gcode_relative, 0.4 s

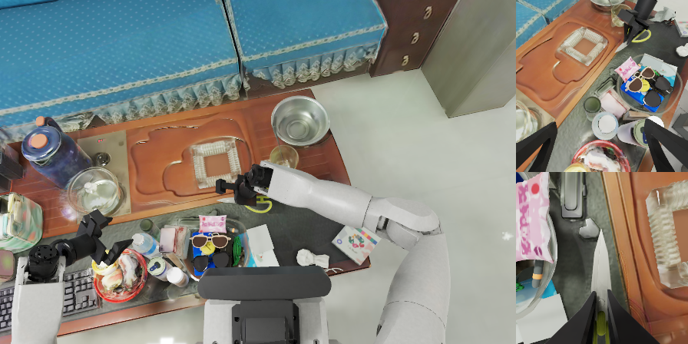R 521 88 106, 0 42 -91, 100 -1 -1, 12. L 356 399 320, 52 -52 -67, -70 -71 0, 89. Camera 80 1 1307, 41 1 -91, -2 -100 -2

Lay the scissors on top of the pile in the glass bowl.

T1 G91 G1 X-3.3 Y2.7 Z5.2 A0.1 B-0.1 C-0.1 S4.6
T2 G91 G1 X0.0 Y0.0 Z0.0 A0.0 B0.0 C0.0 S89.4
